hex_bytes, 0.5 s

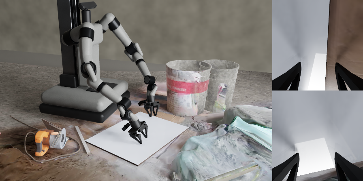R 40 845 1488, 42 91 -2, 55 -23 81, 55. L 117 854 1842, 12 92 -37, 66 21 73, 52. Camera 875, 0 34 94, 100 0 0

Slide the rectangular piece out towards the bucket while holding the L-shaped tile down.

85780A7F67FA7FC80162D7EB6858157FD8087F4668
